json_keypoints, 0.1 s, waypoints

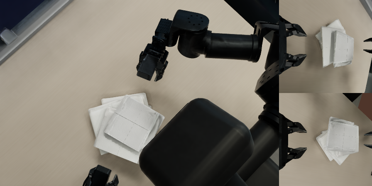R 311 -155 96, -16 39 -91, 93 38 0, 53. L 165 201 80, 19 -47 -86, -93 -37 0, 61. Camera 158 44 1168, 12 -12 -99, -70 -71 0
{"right": {"points": [330.1, -201.7, 204.5, 277.0, -168.8, 95.7, 344.9, -141.2, 95.5]}, "left": {"points": [142.8, 257.5, 183.2, 127.6, 185.8, 79.9, 203.2, 215.8, 80.0]}}

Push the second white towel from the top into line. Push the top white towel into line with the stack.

{"right": {"points": [329.6, -202.9, 204.4, 276.8, -168.4, 95.9, 345.5, -141.8, 95.9]}, "left": {"points": [142.3, 263.4, 183.1, 127.9, 191.8, 79.5, 203.2, 223.1, 79.5]}}
